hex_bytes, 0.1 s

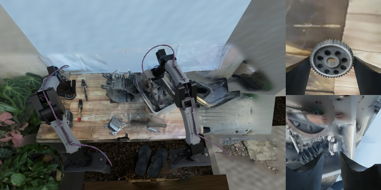R 86 865 651, -45 89 10, -45 -32 84, 27. L -511 908 533, -5 94 33, 99 1 12, 72. Camera 925, 0 86 51, 100 0 0

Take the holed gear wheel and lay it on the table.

7E880A8318027FE80EB17800800800800800800008
